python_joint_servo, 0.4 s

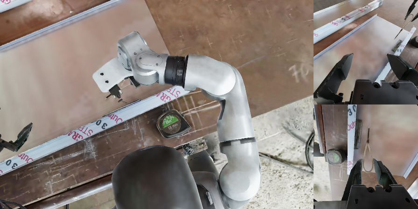R joints -105 -30 76 17 18 46 79, 306 -10 130, -6 13 -99, 97 23 -3, 25. L joints -12 70 26 4 -31 37 -70, 289 281 162, 58 -57 -58, -69 -72 1, 81. Camera 99 -7 956, 14 -5 -99, -32 -95 0
right.servo_j([-1.837, -0.524, 1.332, 0.297, 0.319, 0.805, 1.376])
right.gripper.move(0.025)
left.servo_j([-0.218, 1.230, 0.449, 0.070, -0.534, 0.651, -1.229])
left.gripper.move(0.081)

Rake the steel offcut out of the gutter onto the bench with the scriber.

right.servo_j([-1.944, -0.359, 1.437, 0.535, 0.357, 0.632, 1.410])
right.gripper.move(0.000)
left.gripper.move(0.082)
